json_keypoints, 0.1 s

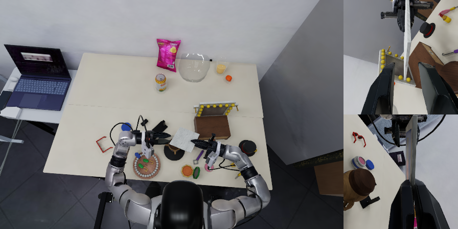R 268 -45 241, 20 98 0, 49 -10 87, 3. L 273 64 251, 10 -98 -16, -49 9 -86, 26. Camera 56 42 1001, 40 2 -92, 7 -100 1
{"right": {"points": [244.1, -162.8, 240.9, 262.4, -44.1, 230.4, 273.9, -46.4, 250.7]}, "left": {"points": [260.9, 181.7, 271.0, 261.4, 66.1, 231.7, 284.0, 61.8, 271.3]}}

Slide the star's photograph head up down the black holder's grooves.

{"right": {"points": [244.2, -163.0, 241.1, 263.3, -44.4, 231.9, 273.1, -46.4, 249.3]}, "left": {"points": [262.7, 167.3, 268.8, 263.9, 52.2, 227.7, 286.5, 47.4, 267.4]}}
